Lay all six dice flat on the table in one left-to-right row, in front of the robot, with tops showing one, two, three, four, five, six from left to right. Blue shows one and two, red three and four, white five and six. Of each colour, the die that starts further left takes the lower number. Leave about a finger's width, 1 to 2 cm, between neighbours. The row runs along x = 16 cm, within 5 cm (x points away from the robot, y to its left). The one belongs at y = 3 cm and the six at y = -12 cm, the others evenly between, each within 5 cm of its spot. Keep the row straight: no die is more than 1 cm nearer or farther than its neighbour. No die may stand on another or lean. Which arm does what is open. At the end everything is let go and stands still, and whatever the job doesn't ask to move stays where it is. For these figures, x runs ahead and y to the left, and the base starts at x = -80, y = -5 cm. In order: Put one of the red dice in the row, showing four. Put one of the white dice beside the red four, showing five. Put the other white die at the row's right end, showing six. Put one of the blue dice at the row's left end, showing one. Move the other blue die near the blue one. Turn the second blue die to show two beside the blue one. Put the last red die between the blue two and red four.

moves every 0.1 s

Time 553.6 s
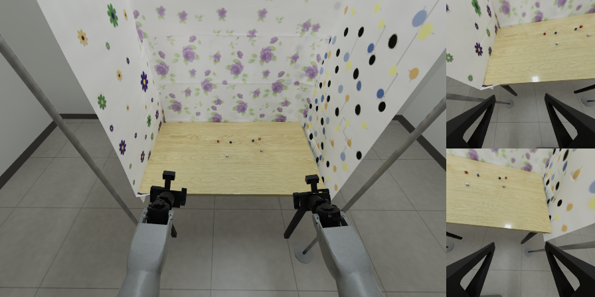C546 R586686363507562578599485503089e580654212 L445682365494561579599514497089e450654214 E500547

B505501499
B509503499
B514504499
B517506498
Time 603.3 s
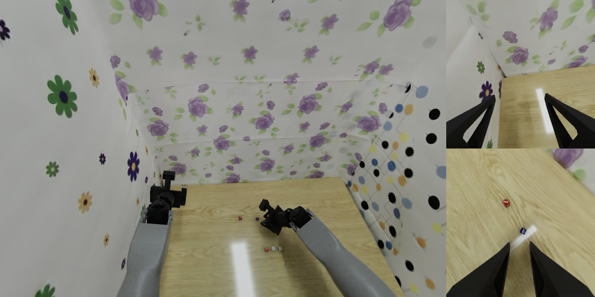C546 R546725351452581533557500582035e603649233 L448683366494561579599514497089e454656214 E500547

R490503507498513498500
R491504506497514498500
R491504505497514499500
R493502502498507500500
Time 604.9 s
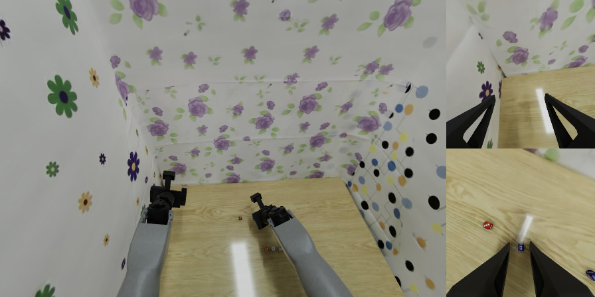C546 R541728357475587543587500550035e579655230 L448683366494561579599514497089e454656214 E500547

R502501499
R502501499
hold
hold
hold
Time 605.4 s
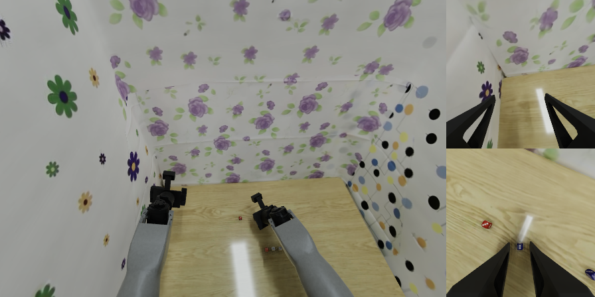C546 R542728357475587543587500550035e579655230 L448683366494561579599514497089e454656214 E500547

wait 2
R499503500
R499506501
R499506501
R499505502
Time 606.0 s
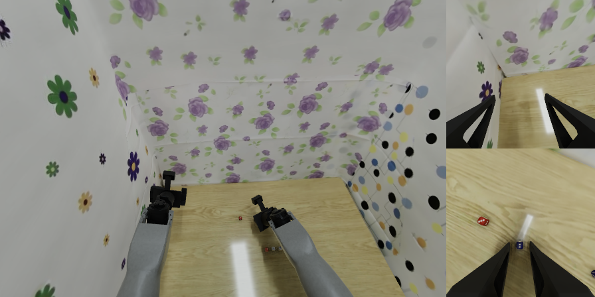C546 R542731356475587542587501550035e579654230 L448683366494561579599514497089e454656214 E500547

R498504503
R498504503
R499503503
R499502503
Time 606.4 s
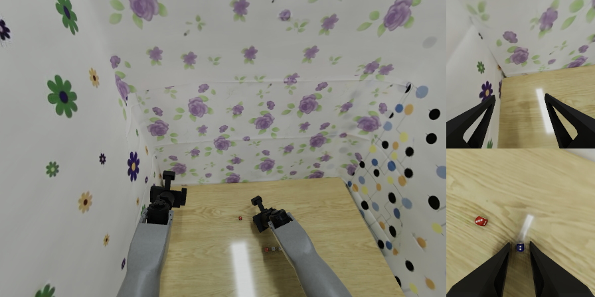C546 R542733356475587542587501550035e578654231 L448683366494561579599514497089e454656214 E500547

R499499503
R499499503
R499499502
R499499502
R499499502
R499499502
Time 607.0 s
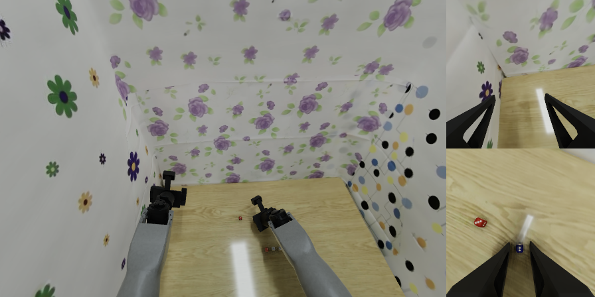C546 R542733356475587543587501550035e578654231 L448683366494561579599514497089e454656214 E500547

hold
hold
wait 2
R500500500500500500474
R500500500500500500474
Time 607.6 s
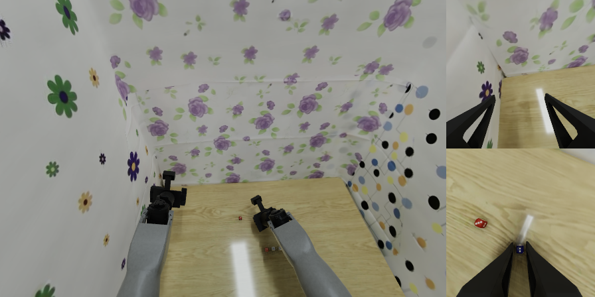C546 R542733357475587543587501549017e578654231 L448683366494561579599514497089e454656214 E500547

R500500500500500500486
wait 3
R500496500
R500493500
R500488500
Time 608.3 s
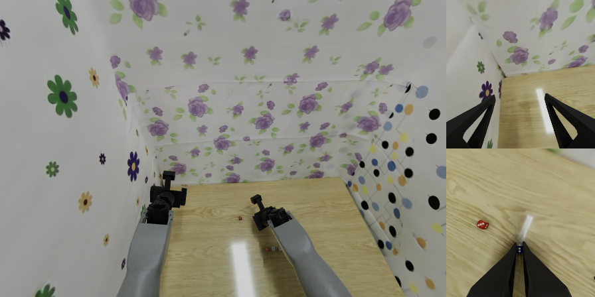C546 R541731357475587543587501549011e578654231 L448683366494561579599514497089e454656214 E500547

R501485499
R500485498500496500500
R502488497500491500500
R505494498500485499500
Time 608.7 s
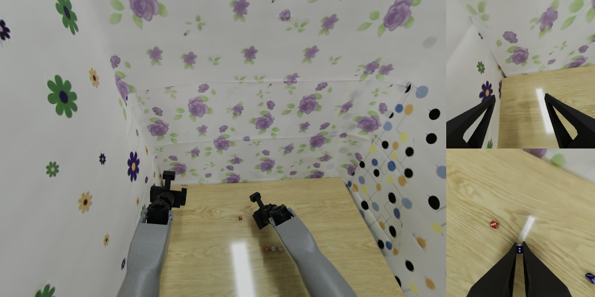C546 R539726356469586540582502557011e583654232 L448683366494561579599514497089e454656214 E500547

R507498501500482498500
R509498504501482498500
R510498504501482498500
R508499502500482499500
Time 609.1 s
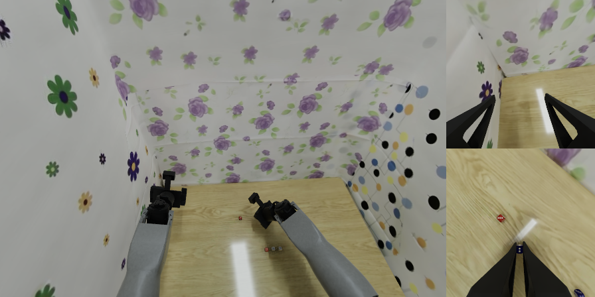C546 R539725356460586531564502577011e594651239 L448683366494561579599514497089e454656214 E500547

R507500502500482499500
R507499503501482499500
R506499503500482499500
R506500502500482499500
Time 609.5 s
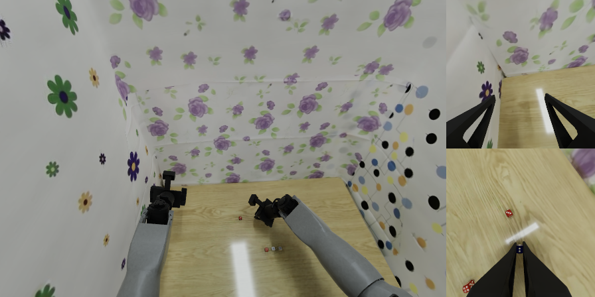C546 R539725355454586521544502590011e601647246 L448683366494561579599514497089e454656214 E500547

R505501503501481499500
R505502503501481499500
R505503503500482499500
R504504503500482499500
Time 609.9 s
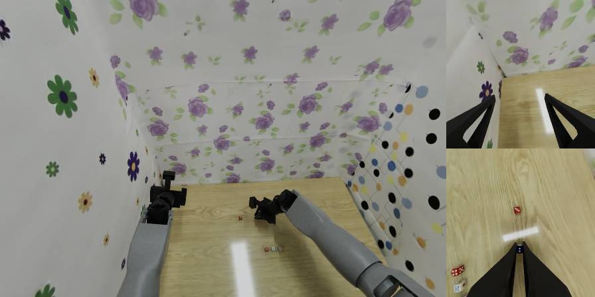C546 R540726355449586506514501599011e603643255 L448683366494561579599514497089e454656214 E500547

R504505502500482499500
R503506502500486499500
R502507502500490499500
R499508500500494500500
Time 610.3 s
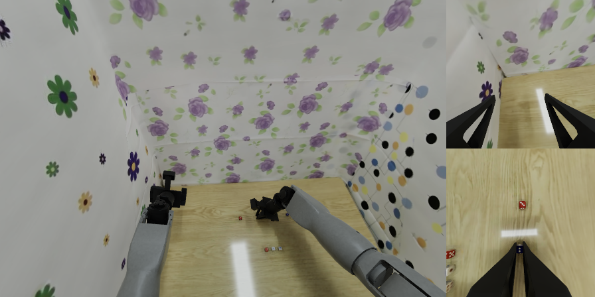C546 R541729356450587498496500600011e601640262 L448683366494561579599514497089e454656214 E500547

R498508499
R500508499
R501508499
R500506499
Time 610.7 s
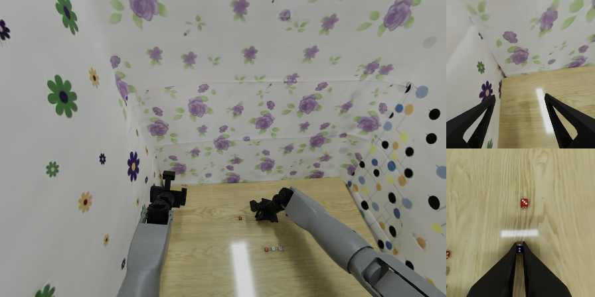C546 R541732355450586497495501600011e600640263 L448683366494561579599514497089e454656214 E500547

R499504500
R499503500
hold
hold
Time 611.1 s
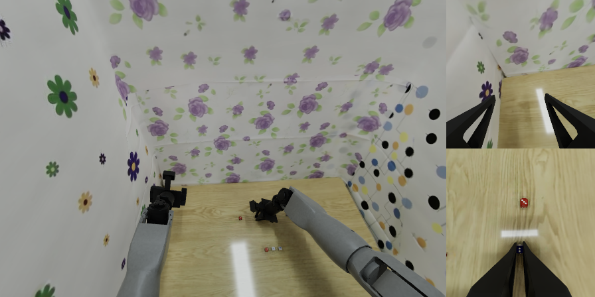C546 R541733355450586497494501600011e599640263 L448683366494561579599514497089e454656214 E500547

hold
hold
R500500499500500500525
R500500499500500500525
R500500499500500500516
